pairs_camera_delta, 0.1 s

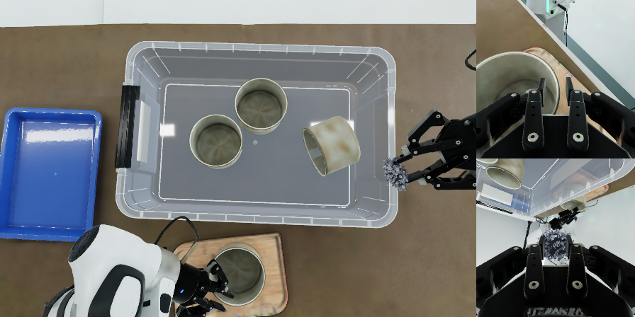R 266 20 546, -79 43 45, 51 86 8, 33. L -31 313 734, 64 52 57, -58 81 -9, 30. Camera 861, -2 -11 -99

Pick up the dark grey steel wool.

R: position x=+0 y=+0 z=+0 grip=-33 | L: grip=-30
